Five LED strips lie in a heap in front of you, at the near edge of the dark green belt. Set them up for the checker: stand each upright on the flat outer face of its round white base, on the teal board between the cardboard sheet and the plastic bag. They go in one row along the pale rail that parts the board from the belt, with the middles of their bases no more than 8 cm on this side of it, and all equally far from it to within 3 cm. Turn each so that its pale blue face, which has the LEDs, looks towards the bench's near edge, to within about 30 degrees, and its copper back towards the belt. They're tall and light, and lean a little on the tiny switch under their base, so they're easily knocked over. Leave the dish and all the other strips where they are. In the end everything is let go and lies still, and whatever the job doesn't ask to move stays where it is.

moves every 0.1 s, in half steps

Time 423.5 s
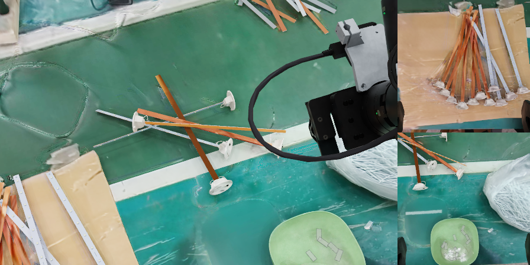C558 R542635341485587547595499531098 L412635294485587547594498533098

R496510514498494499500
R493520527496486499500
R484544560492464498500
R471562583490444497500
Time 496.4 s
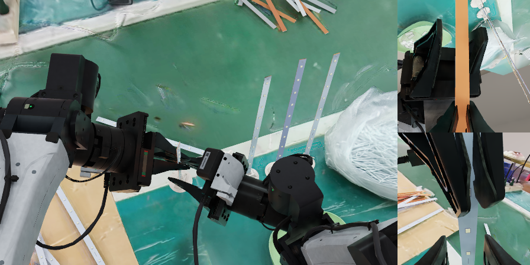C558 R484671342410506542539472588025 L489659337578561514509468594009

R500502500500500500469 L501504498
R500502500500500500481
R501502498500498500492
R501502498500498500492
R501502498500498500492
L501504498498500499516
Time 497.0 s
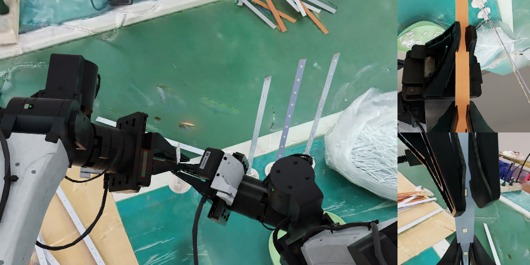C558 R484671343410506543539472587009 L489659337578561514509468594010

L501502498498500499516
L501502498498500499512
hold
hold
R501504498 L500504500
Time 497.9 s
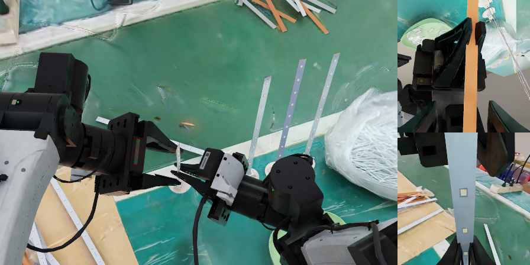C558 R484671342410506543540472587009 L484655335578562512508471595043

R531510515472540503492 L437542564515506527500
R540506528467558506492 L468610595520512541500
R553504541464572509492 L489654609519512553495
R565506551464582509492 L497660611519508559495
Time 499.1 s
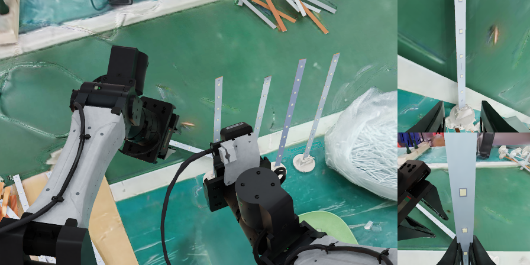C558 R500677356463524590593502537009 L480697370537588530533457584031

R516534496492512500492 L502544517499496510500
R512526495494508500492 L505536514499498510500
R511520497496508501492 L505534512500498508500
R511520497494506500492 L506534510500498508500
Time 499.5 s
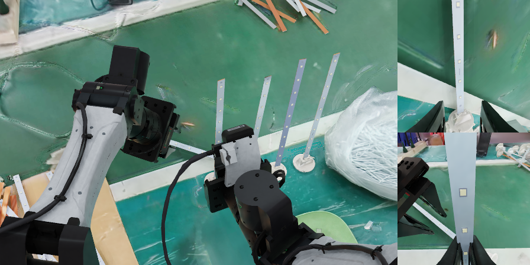C558 R500678357465524590593502536009 L480697372536588531533457584031

R512522495494506498492 L504536507498498508500
R510520494494506498492 L503536505498498508500
R510520494494506498492 L503536505498498508500
R512520495494506498492 L503538505496498507500
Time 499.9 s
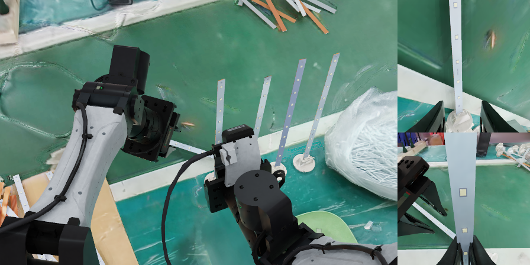C558 R500678357465524590593502536009 L480697372537588531533457584031

R512520495494506498492 L503538503496498507500
R510520494494506498492 L503536505496498507500
R510520494494506498492 L503538503496498507500
R510520494494506498492 L503538505496498507500
R510520494494506498492 L503538503496498507500
R512524495494508500492 L507544506497498510500
R512526495492510500492 L508552508497498510500
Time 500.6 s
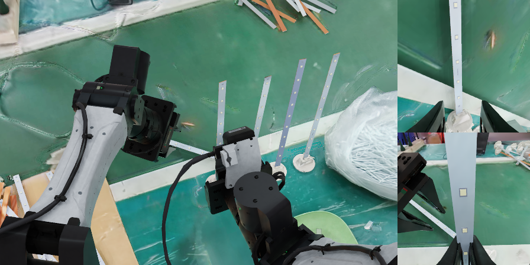C558 R501679356466526591594503534009 L481697372536588532533456584031

R511534497491510502492 L517580513495498511500
R511538497491512502492 L523608515492496512500
R511540497491510502492 L525614515492496512500
R509530498495508503492 L521602514495496511500
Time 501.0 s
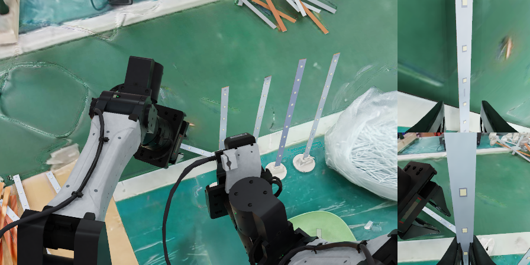C558 R502684356470528591595504530009 L484708373535589529533459585031

R507524498498506501492 L514570516499496510500
R507526496496504499492 L508548515500496508500
R503518497496500499492 L503522511501498504500
R496510499497498497492 L502506509501500502500
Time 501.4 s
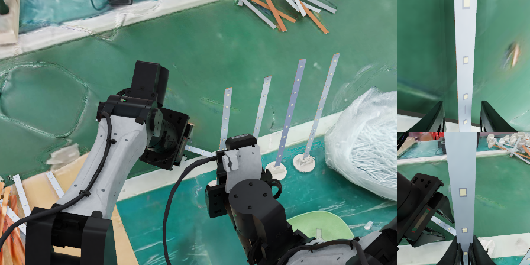C558 R502684356471526592596505529009 L485710375534589530533459585031

R496510499 L502508507
R498510499 L505510505
R498510499 L505516504
R496510499 L506518502
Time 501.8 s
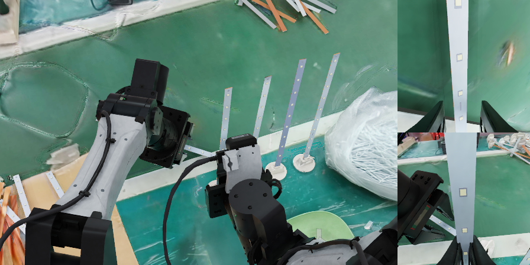C558 R502684356471526592596505529009 L485709375534589531533458585031

R496510499 L506518502
R498510499 L506518502
R498510499 L506518502
R496510499 L506518502
R496510499 L506518502
R498510499 L506518502
R498510499 L506518502
R496510499 L504518501
R496510499 L504518501
R496510499 L506520502
R496510499 L506524502
R498510499 L505526504
R498508499 L505530504
R498508499 L508530502
R498508499 L508530502
R496508499498498499536 L506530502498500506469
R498508499498498499536 L505530504498500506469
R498504501498498499524 L503530503498500506491
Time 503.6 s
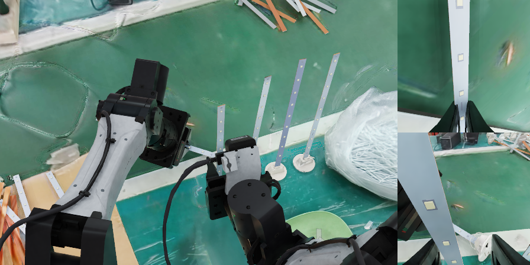C558 R502686356471529591596504529043 L485709375534589531533458584009

R498494501 L503530503499500504492
R498490501 L503530503499500504492
R495486503505498505500 L505530504498500506492
R500472492507500506500 L502498501499500502492
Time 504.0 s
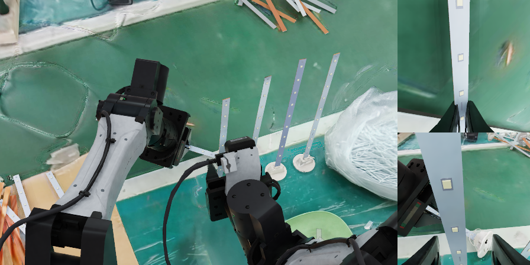C558 R502687356471530591596504529044 L485709375534589531533458584009

R507460481509502506500 L495468503501498498492
R517452455509502506500 L492436506507502504492
R528446435509504506500 L489406516516504509492
R561450438509512506500 L486406527532510519492
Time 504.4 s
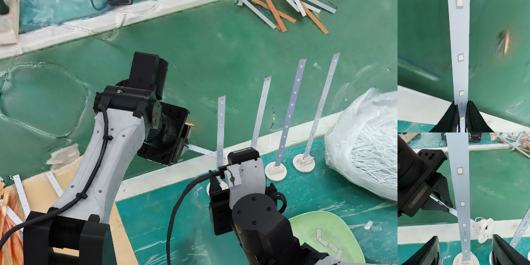C558 R504683347469530590595503531044 L485704374534589529535459584009

R590452452509520505500 L484414535544516529492
R610458470508524502500 L475432531550520538492
R617462482508524502500 L469458516545520548492
R595466495510522501500 L460478503543520555492
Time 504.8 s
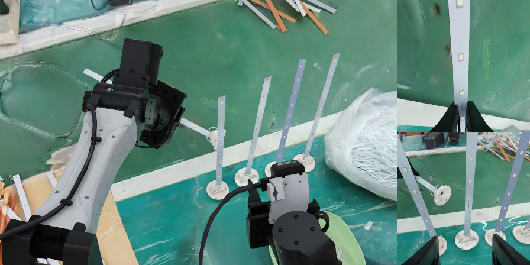C558 R520678341480530593598502520044 L481691380527582551547443567009

R561474496508512500500 L458484495542518559492
R529492500505506497500 L455480482543518564492
R515500500 L451474474544518566492
R508502500 L458474464546518568492
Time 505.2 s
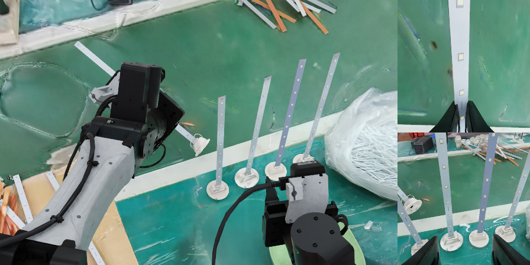C558 R525676341484528594599502516044 L476687379513571569568443546009

R506498502 L466478458546518568492
R506496502 L485484448545518570492
R506494502 L497488443543516570492
R506496502 L512488439543516570492
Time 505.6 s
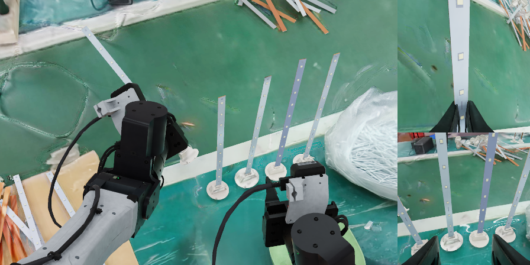C558 R525676341484528595599502516044 L476681372505550587586454521009

R506496502 L519486437542516567492
R506496502 L527486433540514567492
R506496502 L531486432538514566492
R506496502 L536494429536510566492
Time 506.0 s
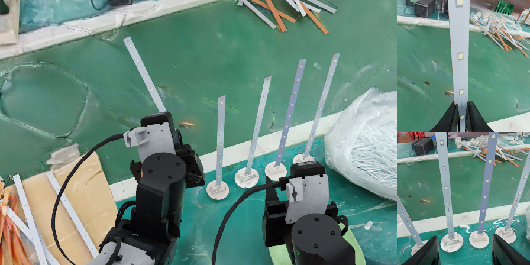C558 R525676341484527595599502516044 L483676362506525597597476500009

R506496502 L536506429534508565492
R504498501 L520538443523502552492
L504568462510496540492
L493586479498494531492
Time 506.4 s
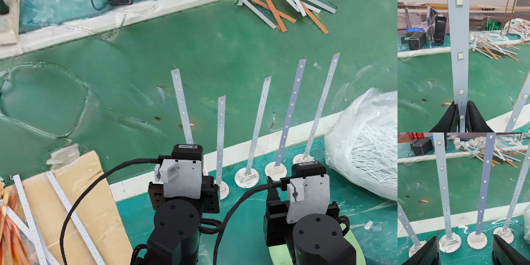C558 R526676341484527595599501516044 L489675354509508599600495492009

L489588487490492522492
L490560491492492514492
L491538494495492509492
L491534494496494507492
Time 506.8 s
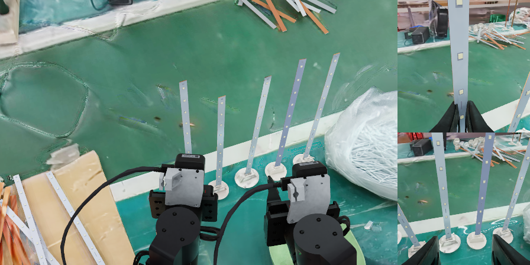C558 R526676341485527595599501516044 L488680354507510599600500493009

L493536494494494507492
L494538492494494507492
L494538492494494507492
L493538494494494509492
L493538494494494509492
L493538494494494507492
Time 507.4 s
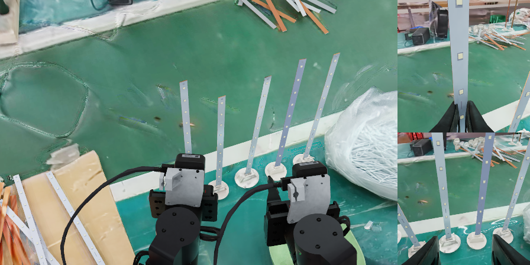C558 R526676341485527595599501516044 L488680354507510599600501493009

L493538494494494507492
L494538492494494507492
L494536492494494507492
L493536494494494507492
L492538490494494507492
L492542485492494506492
L490556476491494510492
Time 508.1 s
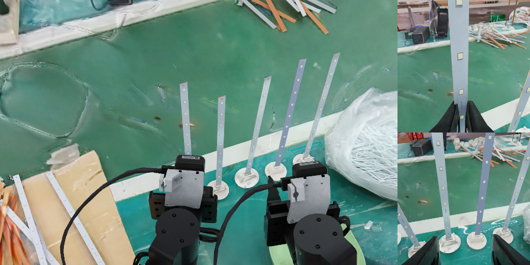C558 R526676341485527595599501516044 L488681353507511599600501493009

L489568470489492509492
L493572473489492509492
L493570479489492509492
L492558485492494508492
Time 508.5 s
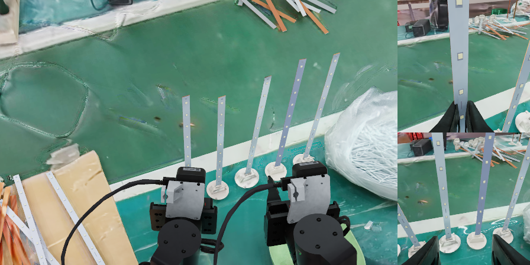C558 R526676341485527595599501516044 L488686351506513599600503493009

L491548487494494507492
L496526493497496503492
L501510496499498502492
L501510496
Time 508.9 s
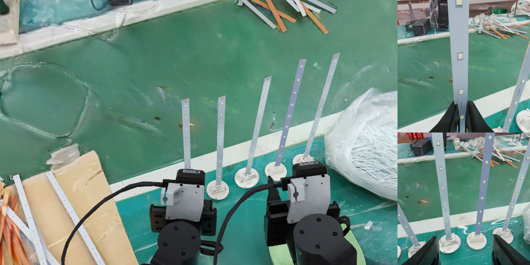C558 R526676341484527595599501516044 L488687351506513599600502493009

L501510496
L501510496
L499510496
L499510496
L499510496
L499510496
L499510496
L501510496
L499512498
L499512498
L497514497
L496514499
L497516497
L495520496497496503492
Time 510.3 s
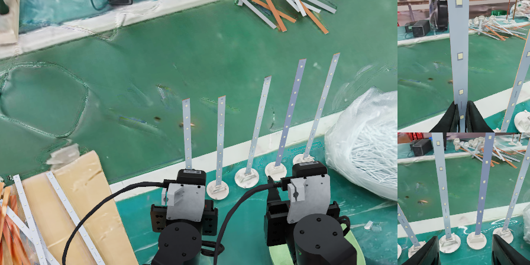C558 R526676341484527595599501516044 L488686351507512599600502493009

L495522496495496505492
L493526496495496505492
L495526496495496505492
L495526495495498505492
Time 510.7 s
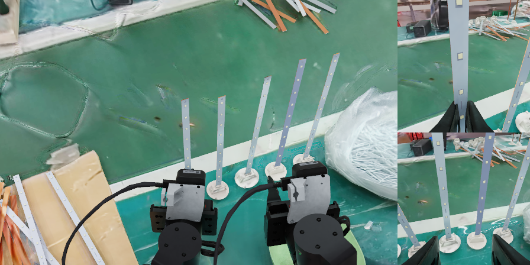C558 R526676341484527595599501516044 L488686351506512599600502494009

L495524495495498505536
L497524495495498505536
L497524495495498505524
L497524495495498505500
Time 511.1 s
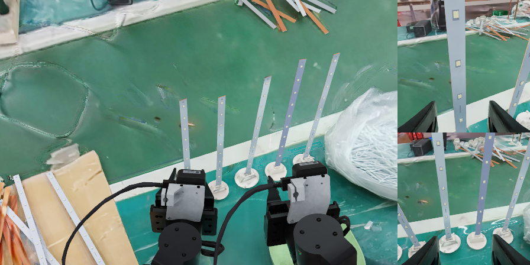C558 R526676341484527595599501516044 L488686351506512599600502494043

L497524495495498505500
L497524495495498505500
L497502489499498502500
L497480481503500497500
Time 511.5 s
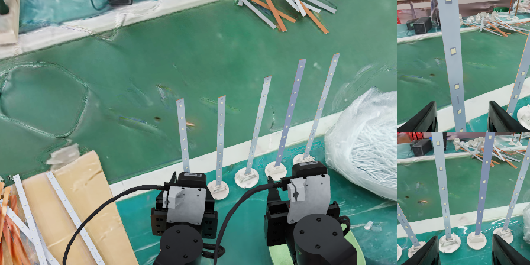C558 R526676341484527595599501516044 L488689349505514599600504494043

L497472451504500495500
L495460426506500493500
L496450416508498492500
L493454419509496490500
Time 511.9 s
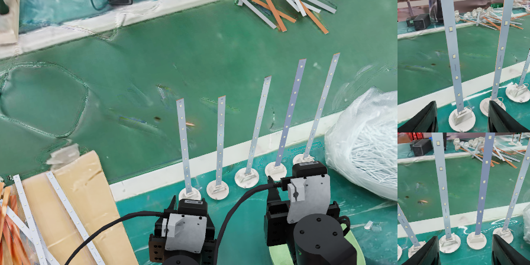C558 R526676341484527595599501516044 L488688337507515599600505492043

L490464437506494491500
L488470453505494491500
L489472472505494491500
L491474481506496491500
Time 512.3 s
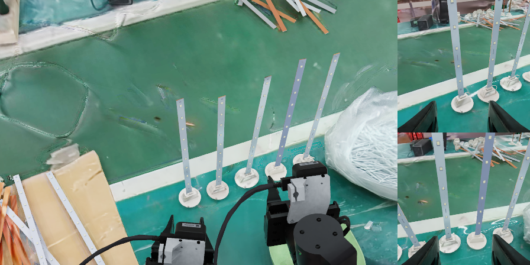C558 R526676341484527595599501516044 L487686329506514599600505493043

L492486490504496495500
L495496496501498496500
L498492499
L498492499
L498492499
L498492499
L498492499
L498492499
L498492499
L498492499
L498492499
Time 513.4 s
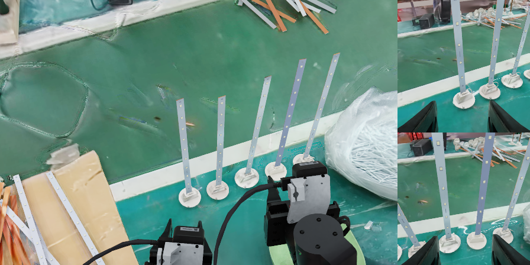C558 R526676341484527595599501516044 L487686328505515599600505494043

L499490502
L499490502
L499492502
L499492502
L499492502
L499492502
L499492502
L499492502
L499492502
L500492500
L502492501
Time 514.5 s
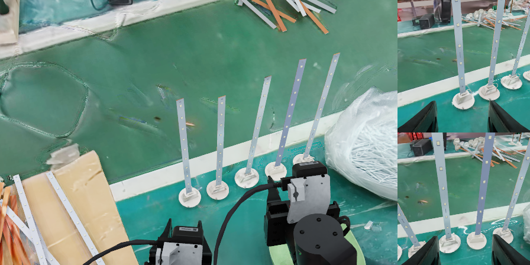C558 R526676341484527595599501516044 L487686328506514599600504494043

L500494500
L499496502
L500496500
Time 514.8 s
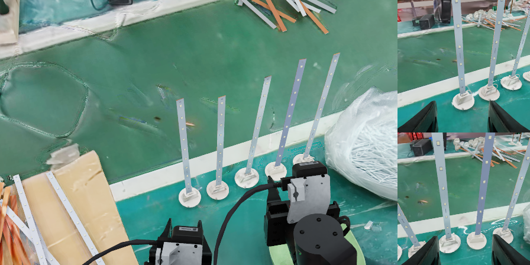C558 R526676341484527595599501516044 L487686328506514599600503494043

done
